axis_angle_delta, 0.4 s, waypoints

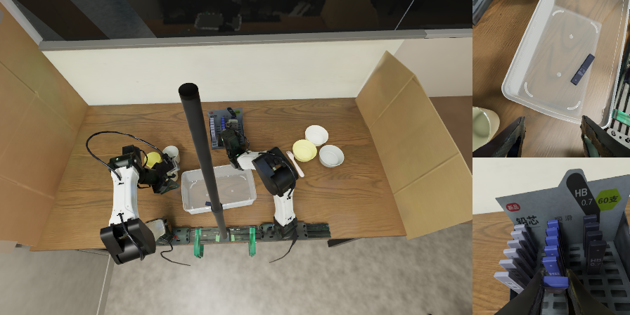R 468 -16 123, 91 18 -37, 11 -97 -20, 18. L 185 192 184, 16 -61 -78, -89 -43 15, 50. Camera -166 -43 1007, 48 -2 -88, -4 -100 0

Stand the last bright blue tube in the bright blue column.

right position: 0.5 0.0 -1.0; rotation: 0.20 -0.59 -0.78 1.0; gripper: 0.4
left position: -1.2 0.4 -0.3; rotation: -0.01 -0.69 -0.72 13.2; gripper: 5.1
